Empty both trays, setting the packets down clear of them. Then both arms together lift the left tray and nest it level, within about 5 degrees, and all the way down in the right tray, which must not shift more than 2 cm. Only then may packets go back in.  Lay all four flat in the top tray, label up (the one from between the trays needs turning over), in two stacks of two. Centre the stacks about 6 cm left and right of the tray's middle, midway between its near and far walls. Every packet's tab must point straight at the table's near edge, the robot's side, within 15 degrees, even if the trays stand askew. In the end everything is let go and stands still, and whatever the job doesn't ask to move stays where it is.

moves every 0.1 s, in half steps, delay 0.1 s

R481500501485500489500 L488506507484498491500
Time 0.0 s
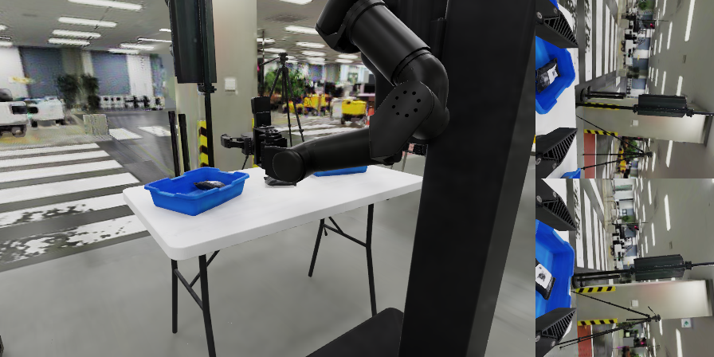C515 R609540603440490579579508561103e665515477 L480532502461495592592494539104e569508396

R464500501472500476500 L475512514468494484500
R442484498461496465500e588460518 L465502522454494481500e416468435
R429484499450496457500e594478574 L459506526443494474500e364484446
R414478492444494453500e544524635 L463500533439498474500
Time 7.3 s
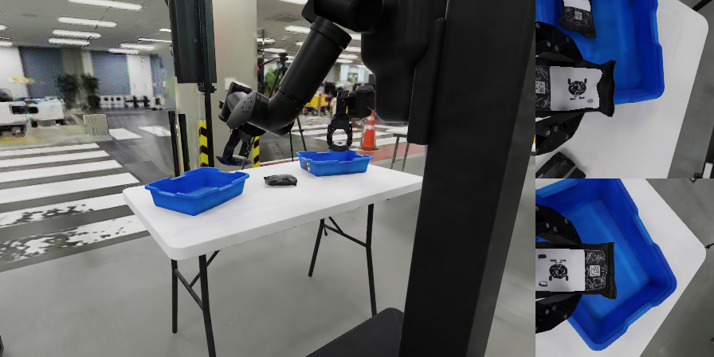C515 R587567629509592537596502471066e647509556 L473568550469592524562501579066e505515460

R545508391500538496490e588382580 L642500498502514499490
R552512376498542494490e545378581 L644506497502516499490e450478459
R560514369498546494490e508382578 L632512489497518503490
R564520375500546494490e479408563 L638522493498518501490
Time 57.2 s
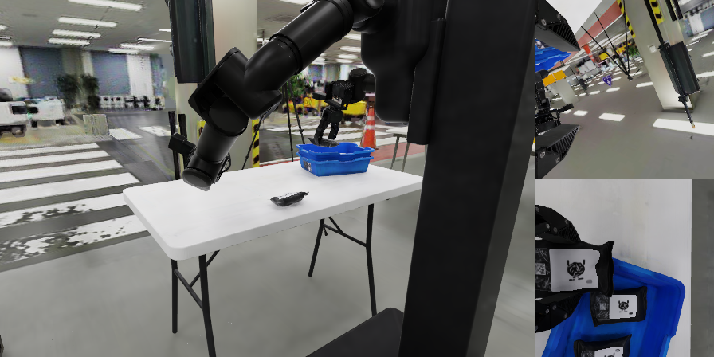C515 R565559613480595525581502559065e648490572 L469532527515469594538414466098e494499410

R520508627
R518518615
R513548574
R508568544
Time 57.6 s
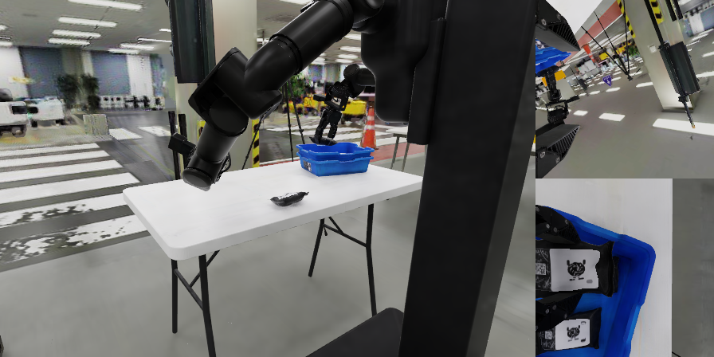C515 R568563637480595526581502558065e638482577 L469532527515469594538414466098e494499410

R505572513
R503556503
R502528499499502498522
R503510497499502498522
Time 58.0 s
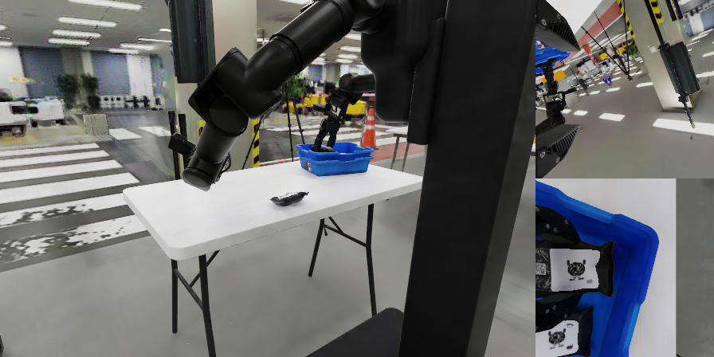C515 R569574641480595526582501558066e632483577 L469532527515469594538414466098e494499410

R500500500500500500518
R500500500500500500508
hold
hold
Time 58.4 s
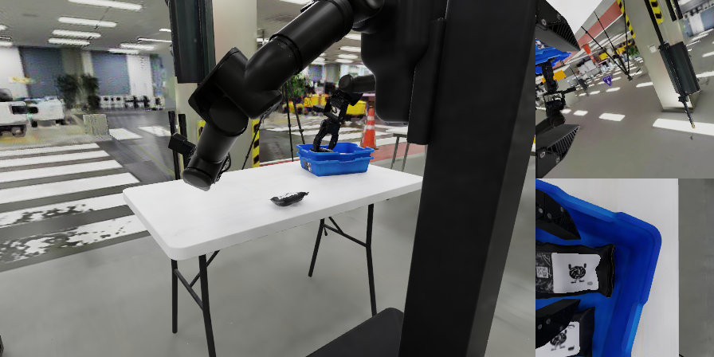C515 R569575641481595526582501557086e632483577 L469532527515469594538414466098e494499410

hold
hold
R499468498
R498434494500498500500
R481422467501484502500
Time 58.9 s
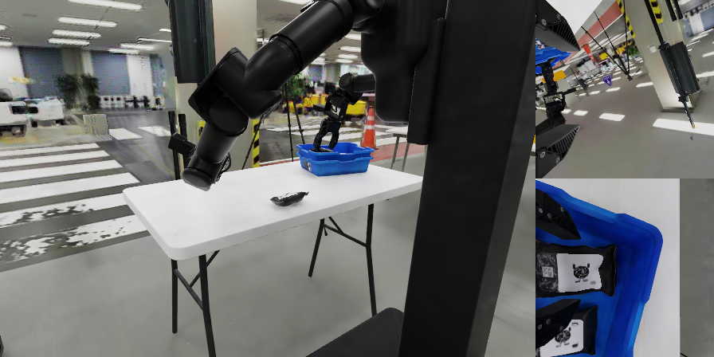C515 R570572640482595525582501557086e633483577 L469532527515469594538414466098e494499410

R467430435503472501500
R455464397501458502500
R450490371501450502500
R450506361500448500500
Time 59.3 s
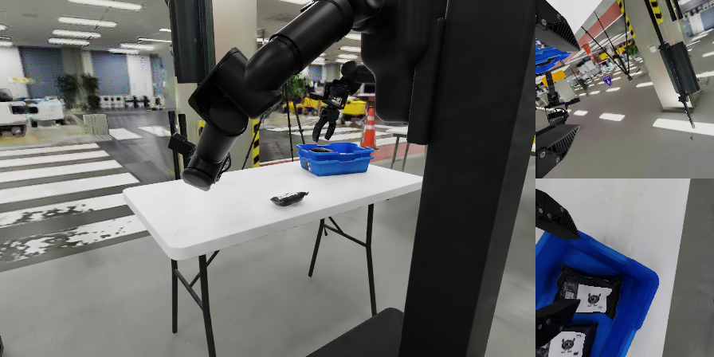C515 R562560625475595521567501574086e640482577 L469532527515469594538414466098e494499410

R448508357499446498500
R450510361500446500500
R447514360500446500500
R450524361500448500518
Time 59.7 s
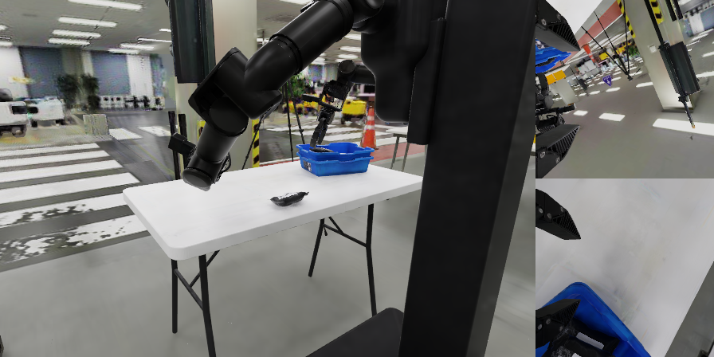C515 R552562597470595510535501594086e640485576 L469532527515469594538414466098e494499410

R447528360500448500518e461502500
R450532361500448500514e453498500
R451532364502446499506
R451534363502446499500
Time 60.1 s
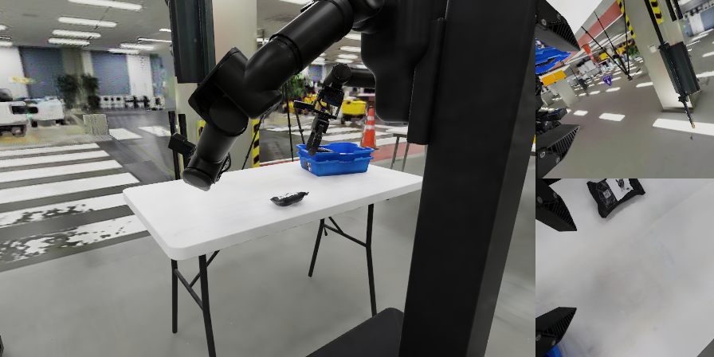C515 R542568569468595498498501600103e632486575 L469532527515469594538414466098e494499410

R450534361500448500500
R452534362500448500500
R454534366500448500500
R458530383502454499500
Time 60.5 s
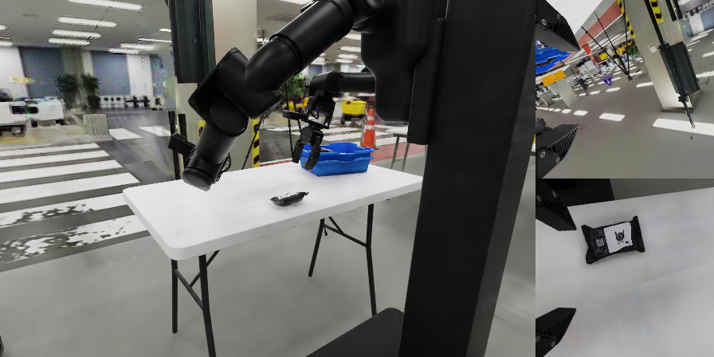C515 R531575541470595486461501592104e617487571 L469532527515469594538414466098e494499410

R466528404502462499500
R481516449502480499500
R498506488
R500500506
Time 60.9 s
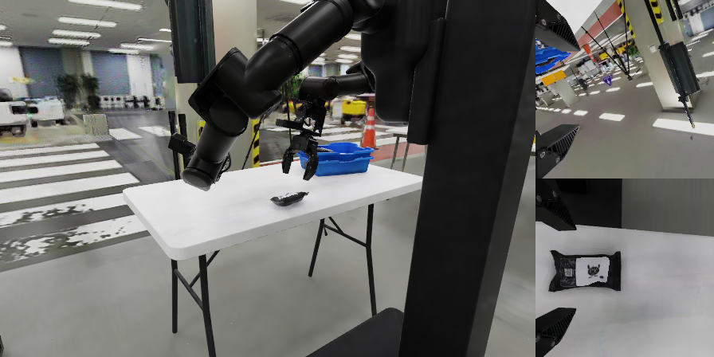C515 R525579524474595481442501582104e605487567 L469532527515469594538414466098e494499410

hold
hold
R493522498
R486546492
R488566485
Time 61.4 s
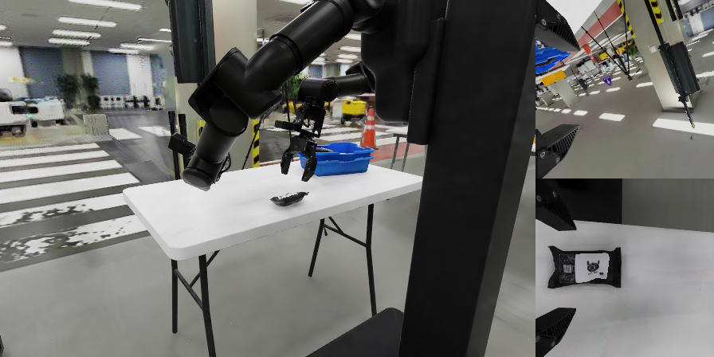C515 R524581525474595482443500582104e604488566 L469532527515469594538414466098e494499410

R487572483
R491562486499502498486
R491552488499502498486
R495528493499500498460
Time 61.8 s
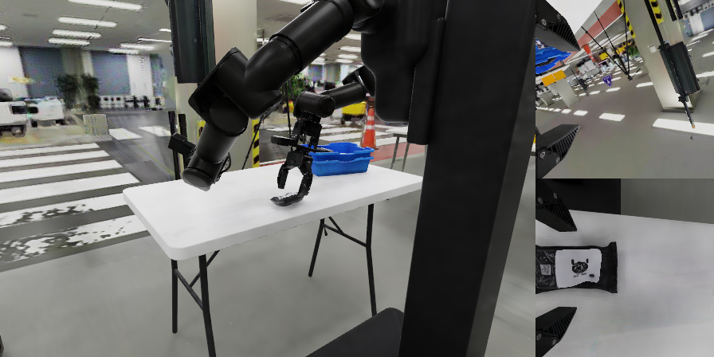C515 R521594523474595482443500582098e601493560 L469532527515469594538414466098e494499410

R502508495500500500460e505516492
R501498497500500500460e509512496
R502496493497500499460
R502494495498500501460
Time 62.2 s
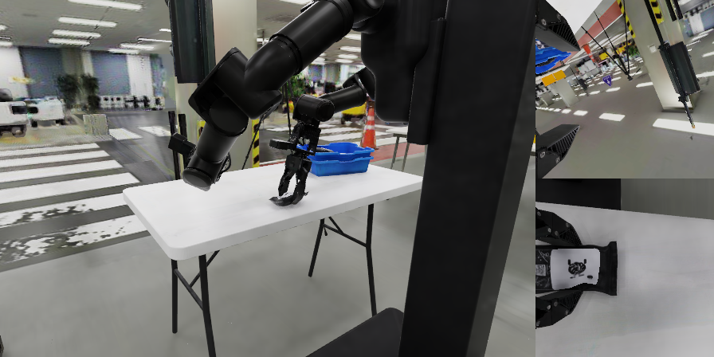C515 R520596523474595482443500582059e601495559 L469532527515469594538414466098e494499410

R502492495498500501460
R500450496498500501460
R499408496500500500460
R488428502501498502460
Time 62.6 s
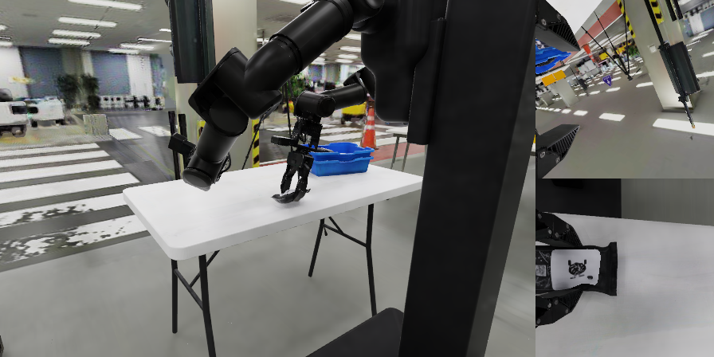C515 R522590522475595481444502583056e601494560 L469532527515469594538414466098e494499410

R489472500499498503460
R500498500500500500460e506508498
Re505510496
R500500494
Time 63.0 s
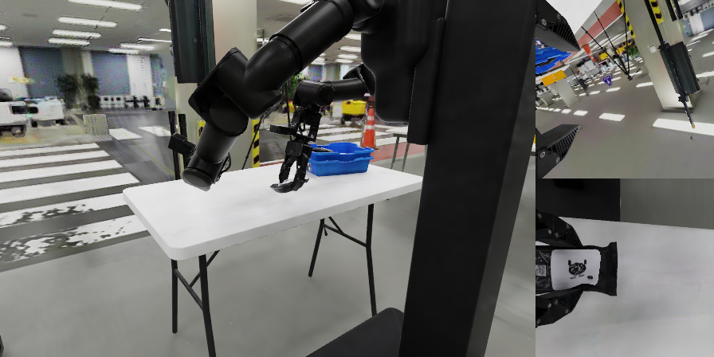C515 R521583523475595482443501582056e601491562 L469532527515469594538414466098e494499410

R500500496
hold
hold
hold
hold
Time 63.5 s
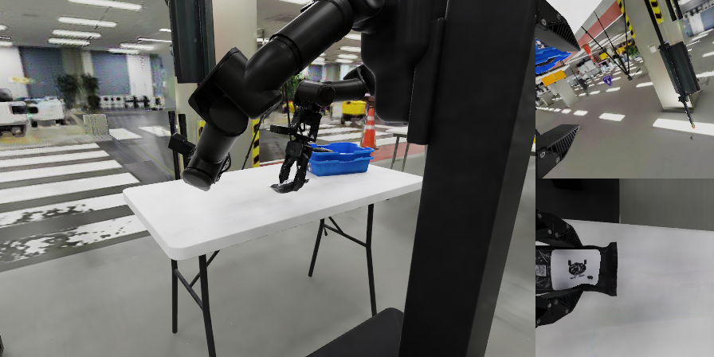C515 R521583522474595481443501582056e602492562 L469532527515469594538414466098e494499410

hold
R517488528500510500490
R533478558500520500490
R552466592500530500490
R561458605499536503490
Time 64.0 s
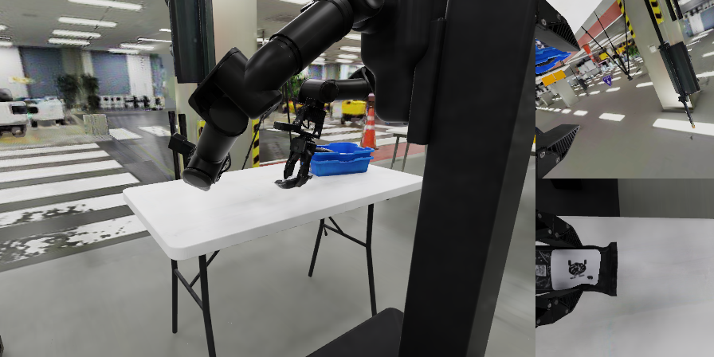C515 R526580530473595484452501588056e609492565 L469532527515469594538414466098e494499410

R565454617499540503490
R566454614500540500490
R564454615500540500490
R564454615499540503490e585470526
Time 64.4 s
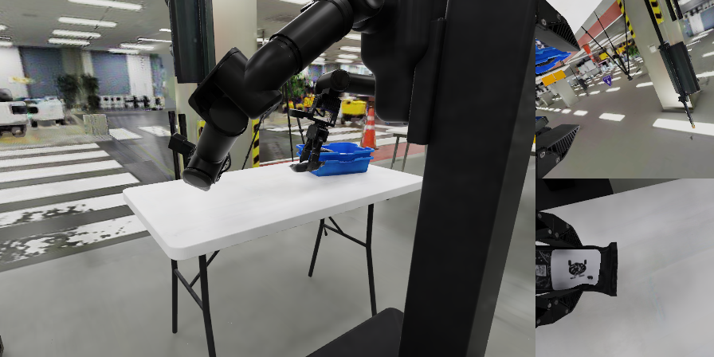C515 R540572553470595492478501597056e628491571 L469532527515469594538414466098e494499410

R567454616501540502490e583458527
R568454624503540501490
R563456622501542502490
R567464622500542500490
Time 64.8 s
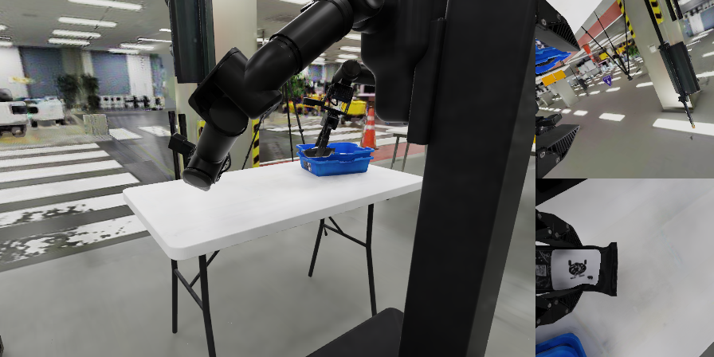C515 R554562576468595501506501600056e644485575 L469532527515469594538414466098e494499410

R570474623500542500490e556460507
R572482625502542499490e551460506
R576490628502542499490
R575494626500542500490
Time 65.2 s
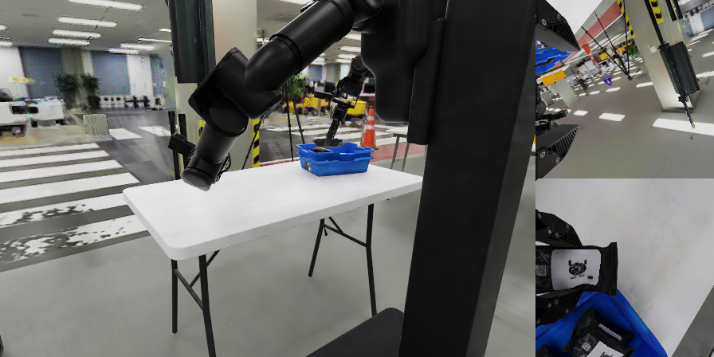C515 R568558601470595510535501594056e655478576 L469532527515469594538414466098e494499410

R575496626500544500490
R572496625500544500490
R572498625500544500490
R573496626502544499490
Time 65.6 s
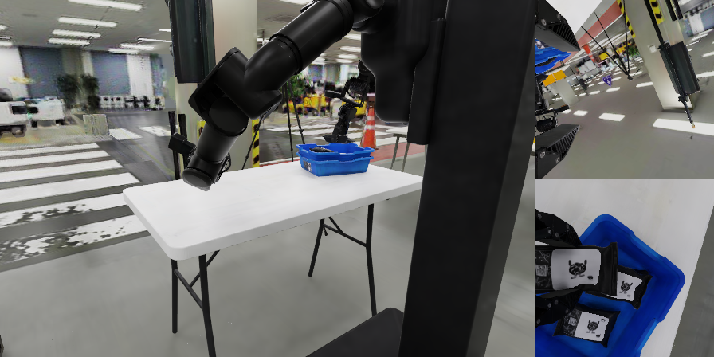C515 R584558626475595519562501579056e659475576 L469532527515469594538414466098e494499410

R566510612502538499490
R554524599501534502490
R536558561500522500490
R521584533500512500490
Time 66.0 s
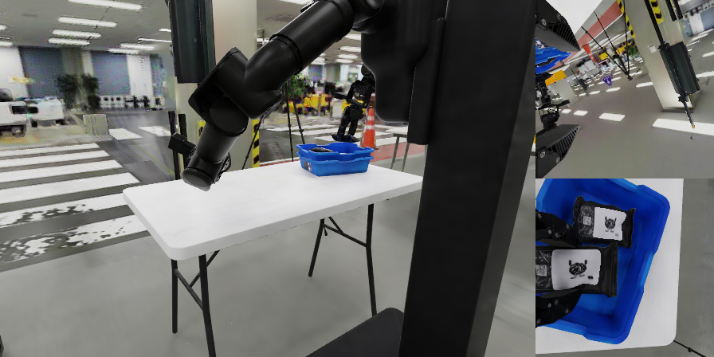C515 R596561647480595526580500560056e654475578 L469532527515469594538414466098e494499410

R507580506
R508564499
R502530499500500500531
R503510497499500498531
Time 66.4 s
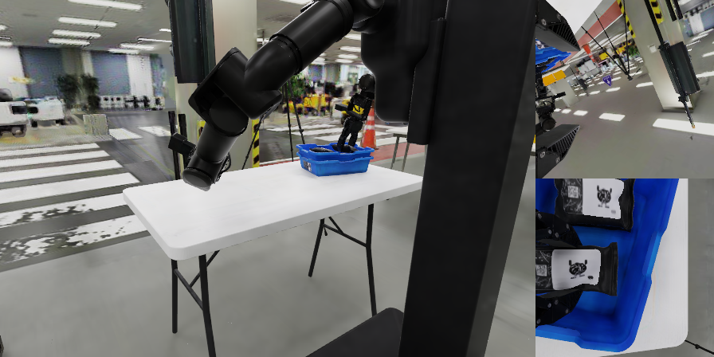C515 R598574650481595526582501558057e650479577 L469532527515469594538414466098e494499410

R501500502500500500526
R499500503500500500511
hold
hold
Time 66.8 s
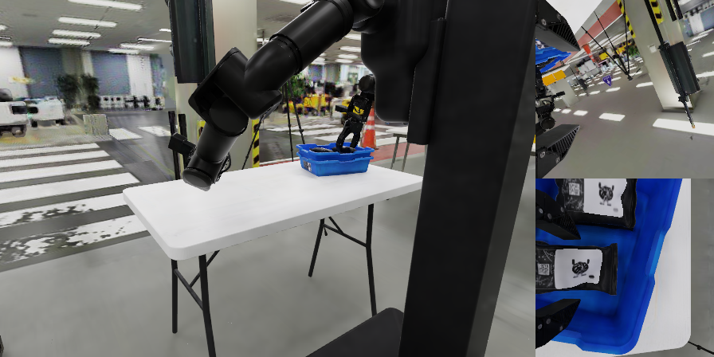C515 R598575650481595526582501558085e650479577 L469532527515469594538414466098e494499410

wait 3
R501466497
R501432497
R500400478504500505505
R501388452507500506505
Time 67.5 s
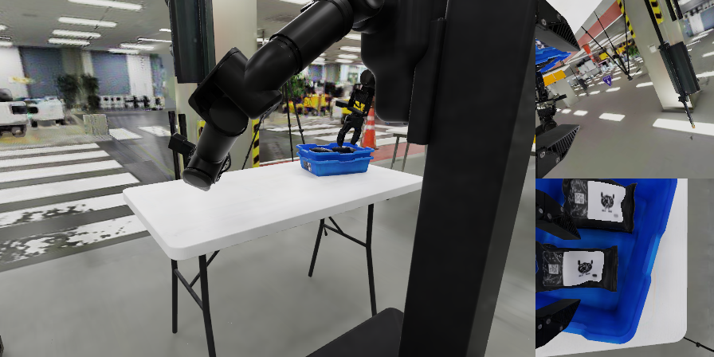C515 R598566648481595526582500557086e654476577 L469532527515469594538414466098e494499410

R510396424508498505512
R510406407509498507510
R512424408508498505512
R513434420508498504508
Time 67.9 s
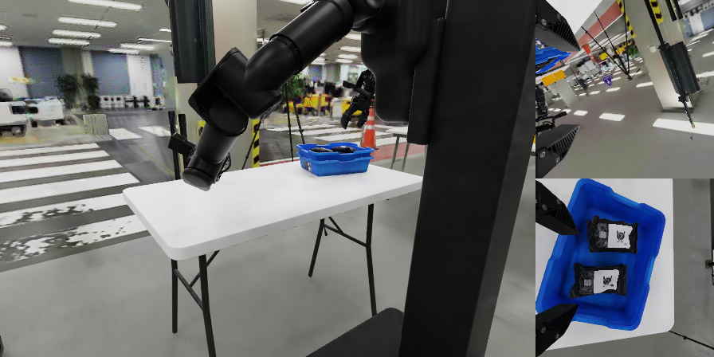C515 R600545633477592532582501557097e673471571 L469532527515469594538414466098e494499410

R506466453503498503505
R503492486
Re499510498
hold
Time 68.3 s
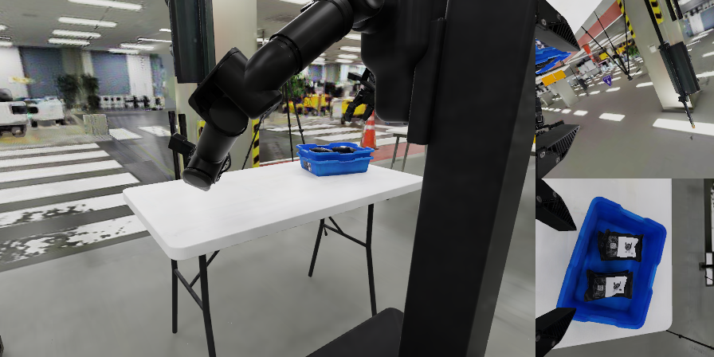C515 R601539626475591534582501557103e682466567 L469532527515469594538414466098e494499410

hold
hold
hold
hold
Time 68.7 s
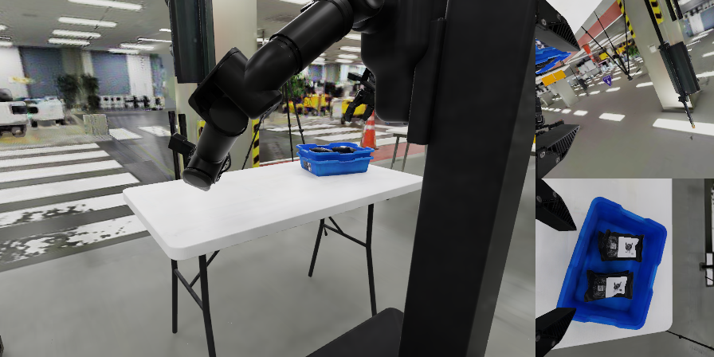C515 R601539625475591533582501557103e682467567 L469532527515469594538414466098e494499410

hold
hold
hold
hold
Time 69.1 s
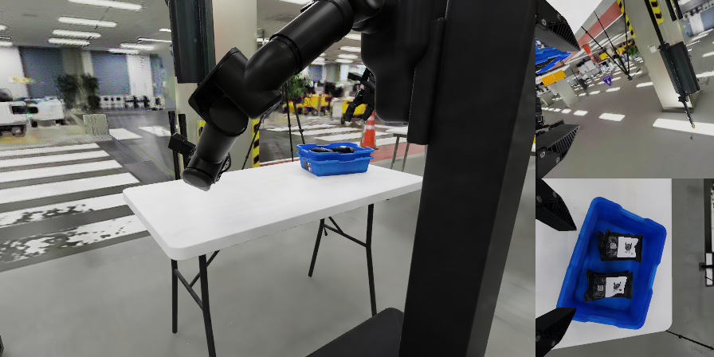C515 R601539626475591533582501557103e682467567 L469532527515469594538414466098e494499410

hold
hold
hold
hold
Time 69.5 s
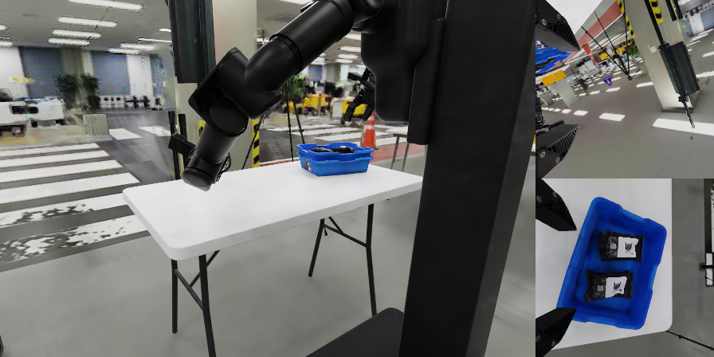C515 R601539625475591533582501557103e682467567 L469532527515469594538414466098e494499410

hold
hold
hold
hold
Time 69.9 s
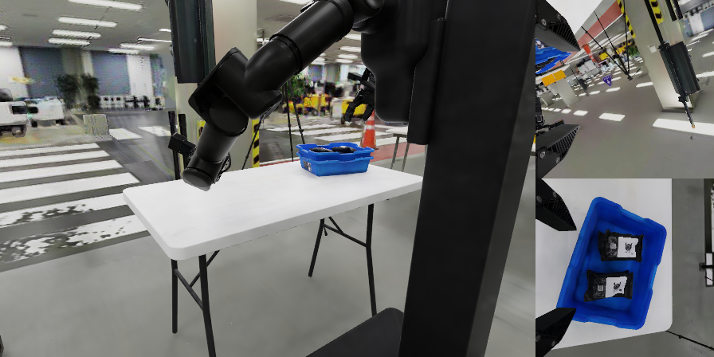C515 R601539626475591533582501557103e682467567 L469532527515469594538414466098e494499410

hold
hold
hold
hold
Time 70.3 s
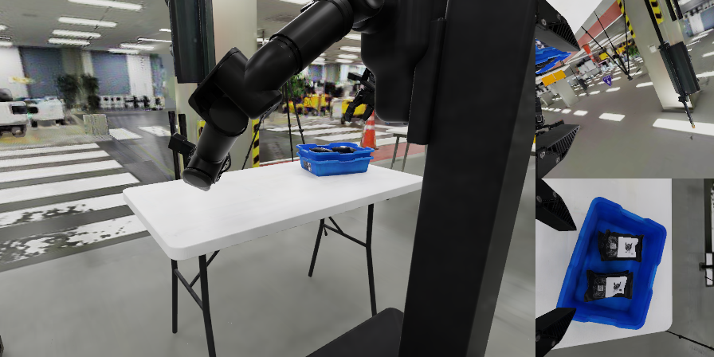C515 R601539626475591533582501557103e682467567 L469532527515469594538414466098e494499410

done
